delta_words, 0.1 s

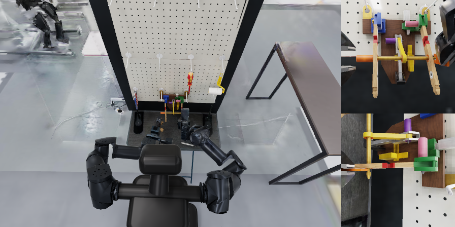R 91 1107 694, -1 58 81, 100 1 0, 4. L -73 1111 690, 23 0 97, -2 100 1, 23. Camera 1369, 0 83 55, 100 -1 0

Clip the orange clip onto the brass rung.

R right 1 away 4 tipaway 0 close 4 L right 0 close 1
